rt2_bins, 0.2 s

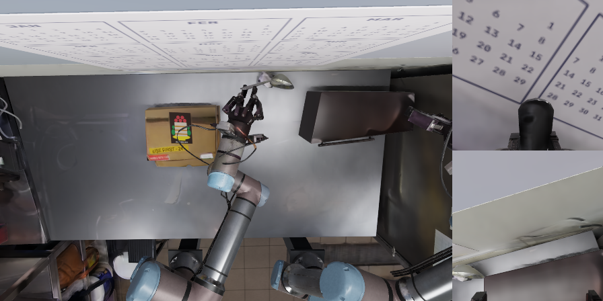R 760 -402 481, 30 11 -95, -22 -96 -18, 87. L 821 23 306, 89 -31 -34, -10 -86 50, 28. Camera 815 102 1200, -20 0 -98, 0 -100 0

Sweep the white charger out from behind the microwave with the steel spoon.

0 128 128 128 128 128 128 0 128 128 128 128 128 128 254
